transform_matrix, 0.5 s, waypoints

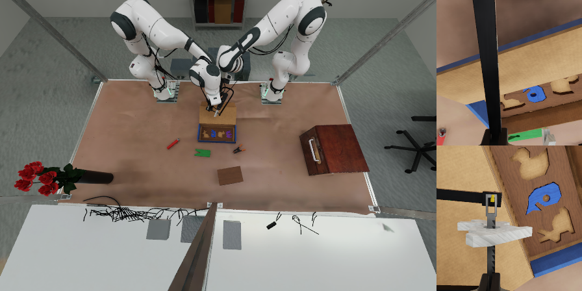R 296 -41 230, -2 -9 -100, 92 -40 2, 6. L 209 -21 215, 55 -23 -81, 39 92 1, 9. Camera 854 35 1063, -31 -2 -95, -2 100 -1
right matrix: 0.401 0.916 -0.015 0.296 0.912 -0.400 -0.094 -0.041 -0.093 0.024 -0.995 0.230; gripper: 0.006
left matrix: -0.741 0.390 0.546 0.209 0.318 0.921 -0.225 -0.021 -0.591 0.007 -0.807 0.215; gripper: 0.009

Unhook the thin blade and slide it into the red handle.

right matrix: 0.398 0.917 -0.030 0.300 0.910 -0.398 -0.114 -0.032 -0.116 0.018 -0.993 0.226; gripper: 0.000
left matrix: -0.747 0.386 0.541 0.210 0.316 0.922 -0.223 -0.021 -0.585 0.005 -0.811 0.213; gripper: 0.000
